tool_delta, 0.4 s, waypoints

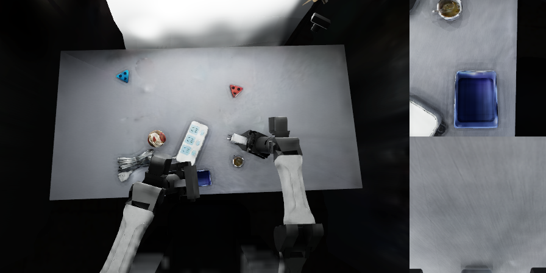R 129 886 120, -41 90 15, -32 1 -95, 25. L -81 829 -34, 57 82 7, 13 0 -99, 73. Camera 910, 0 99 15, 100 0 0

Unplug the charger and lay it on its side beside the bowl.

R501498500500500501475 L501500502500500500501
